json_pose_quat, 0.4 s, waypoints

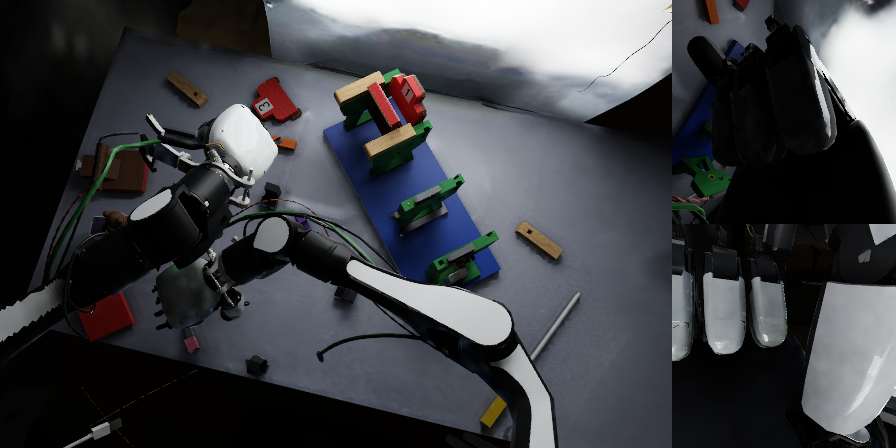R 198 263 65, -58 -27 -77, 46 -89 -4, 28, tips 44 101 71, 47 46 76, 26 78 11, 41 75 -2, 54 74 -18. L 403 282 202, -15 1 -99, 93 -35 -14, 36, tips 39 -102 76, 40 -39 79, 23 -72 15, 36 -75 1, 52 -72 -12. Camera 174 47 985, 24 6 -97, 25 -97 0
{"right": {"position": [0.198, 0.263, 0.065], "rotation": [0.063, 0.912, 0.229, -0.336], "gripper": 0.028, "thumb": [0.044, 0.101, 0.071], "index": [0.047, 0.046, 0.076], "middle": [0.026, 0.078, 0.011], "ring": [0.041, 0.075, -0.002], "little": [0.054, 0.074, -0.018]}, "left": {"position": [0.403, 0.282, 0.202], "rotation": [0.046, -0.819, -0.569, 0.058], "gripper": 0.036, "thumb": [0.039, -0.102, 0.076], "index": [0.040, -0.039, 0.079], "middle": [0.023, -0.072, 0.015], "ring": [0.036, -0.075, 0.001], "little": [0.052, -0.072, -0.012]}}

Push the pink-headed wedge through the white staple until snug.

{"right": {"position": [0.207, 0.270, 0.052], "rotation": [0.076, 0.926, 0.270, -0.252], "gripper": 0.034, "index": [0.047, 0.047, 0.076]}, "left": {"gripper": 0.034, "index": [0.040, -0.038, 0.079]}}
